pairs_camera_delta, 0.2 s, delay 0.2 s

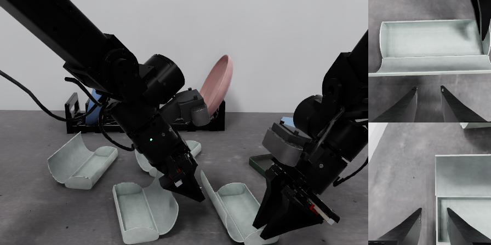R 115 150 608, -64 76 11, -20 -30 93, 27. L 17 108 667, 56 75 36, 18 32 -93, 26. Camera 368, 0 -95 -32

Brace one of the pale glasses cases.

R: position x=-1 y=+5 z=+3 rotation rx=+0.2 ry=+0.6 rz=-0.2 grip=-27 | L: position x=+3 y=+4 z=+2 rotation rx=+0.0 ry=-0.6 rz=-0.2 grip=-1
